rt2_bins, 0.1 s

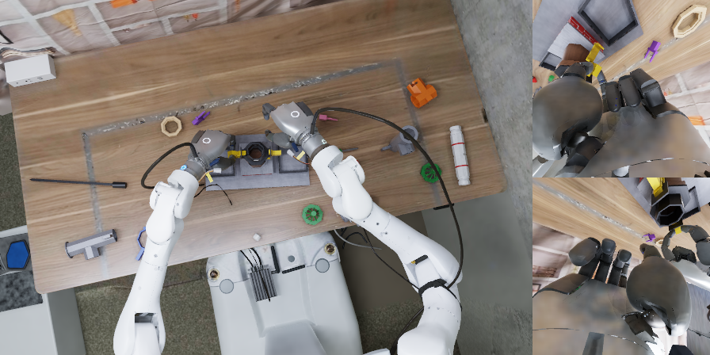R 617 -53 221, 22 33 -92, -97 15 -18, 25, tips -47 -141 238, -46 -176 237, -11 -127 172, 11 -127 167, 23 -134 139. L 581 54 130, -3 -17 -98, 99 -16 0, 8, tips -65 155 216, -67 173 218, -32 148 127, -13 151 125, 2 166 111. Camera 290 20 1384, 16 -3 -99, -21 -98 0

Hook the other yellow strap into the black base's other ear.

0 128 128 128 128 128 128 184 128 128 128 128 128 128 128 128 128 128 128 128 128 128 128 128 128 127 115 129 128 255 128 128 128 128 128 128 128 128 128 128 128 128 128 128 128
